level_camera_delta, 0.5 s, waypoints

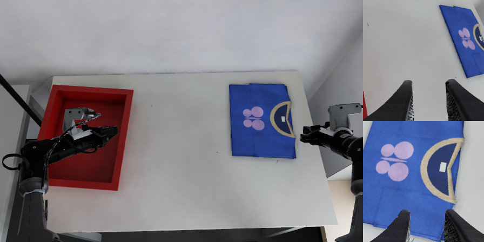R 374 820 346, -20 79 57, 98 14 16, 28. L -200 805 338, 66 53 54, 74 -60 -30, 28. Camera 1035, 0 91 42, 100 0 0

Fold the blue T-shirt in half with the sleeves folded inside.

R508505507501502497501 L500500500500500500501
